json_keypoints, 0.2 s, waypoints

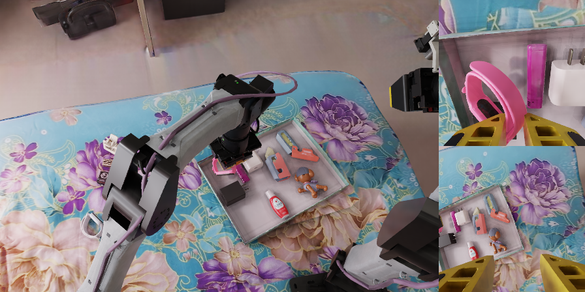R 255 -370 319, 50 15 -85, 0 -99 -17, 36. L 303 -73 75, -1 2 -100, 31 -95 -2, 12. Camera -81 19 808, 51 -8 -86, -15 -99 0
{"right": {"points": [194.3, -387.2, 421.3, 254.8, -342.1, 323.8, 254.8, -397.4, 314.4]}, "left": {"points": [304.1, -75.1, 195.3, 307.7, -88.2, 75.0, 297.9, -57.5, 75.7]}}

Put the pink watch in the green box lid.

{"right": {"points": [194.6, -385.8, 420.9, 254.6, -341.5, 322.9, 254.6, -396.2, 313.9]}, "left": {"points": [308.2, -69.6, 167.9, 310.9, -80.4, 47.7, 302.4, -56.0, 48.1]}}
